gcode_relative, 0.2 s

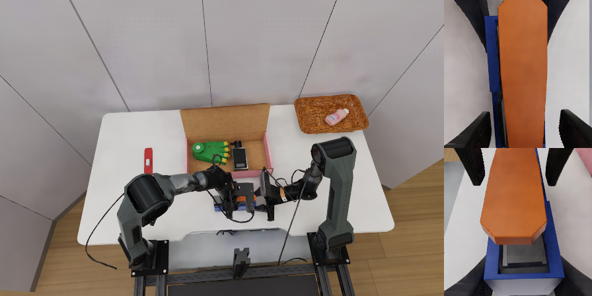R 170 -82 30, 1 82 -57, 100 -1 0, 45. L 167 -9 69, -3 -21 -98, -100 4 2, 56. Camera -147 23 1051, 48 0 -88, -4 -100 -2

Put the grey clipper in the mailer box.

T1 G91 G1 X0.0 Y0.0 Z0.0 A0.0 B0.0 C0.0 S0.0
T2 G91 G1 X0.3 Y-0.1 Z-0.7 A0.1 B0.0 C-0.1 S56.3
